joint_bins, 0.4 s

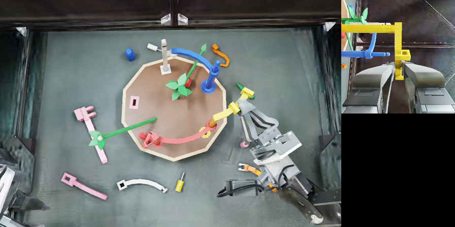R joints 15 -6 53 -103 77 49, 122 -124 236, 83 55 -1, 1 1 100, 8. L joints -18 -44 46 -3 59 4, -76 248 212, -20 -46 -87, 93 -37 -1, 24. Camera 2 5 718, 22 1 -98, -1 -100 -1

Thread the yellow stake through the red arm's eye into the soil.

128 135 130 126 131 138 0 128 128 128 128 128 128 98
